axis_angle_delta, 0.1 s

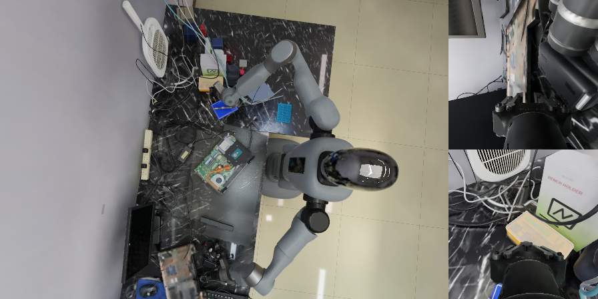R 579 -446 48, 50 -41 -77, -64 -77 0, 0. L 498 771 27, 83 42 -38, -39 -4 -92, 26. Camera 415 42 1419, 1 -7 -100, -99 -14 0

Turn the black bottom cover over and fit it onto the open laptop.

right position: -0.1 0.3 0.8; rotation: -0.55 -0.59 0.59 0.1
left position: 0.0 0.0 0.0; rotation: 0.51 0.59 -0.62 0.1; gripper: 2.7
